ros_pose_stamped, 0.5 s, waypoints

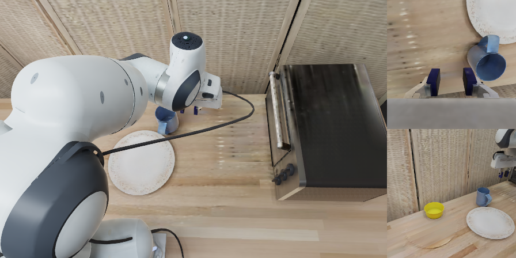R 423 -176 199, -2 6 -100, 12 99 6, 33. Camera -1 -250 919, 44 7 -89, 3 -100 -6
pose: {position: {x: 0.4234, y: -0.1756, z: 0.1994}, orientation: {x: -0.060, y: -0.998, z: -0.032, w: 0.009}}
gripper: {position: 0.0330}

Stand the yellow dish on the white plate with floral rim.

pose: {position: {x: 0.4632, y: -0.0087, z: 0.1555}, orientation: {x: -0.118, y: -0.991, z: -0.065, w: -0.012}}
gripper: {position: 0.0337}
